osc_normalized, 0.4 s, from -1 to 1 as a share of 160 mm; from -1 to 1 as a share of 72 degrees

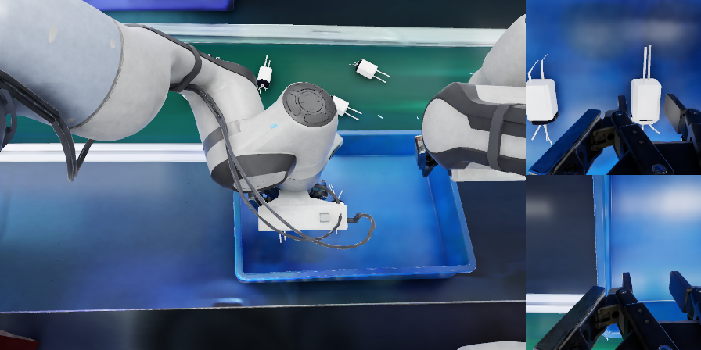R 370 -352 140, 0 0 -100, -2 100 0, 43. L 339 -87 35, 0 0 -100, -3 100 0, 42. Camera 0 7 857, 45 -6 -89, -3 -100 5

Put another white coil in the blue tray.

[0.061, 0.051, 0.004, 0.005, 0.000, 0.071, -0.24, 0.091, 0.127, 0.424, 0.001, -0.004, 0.106, -0.25]
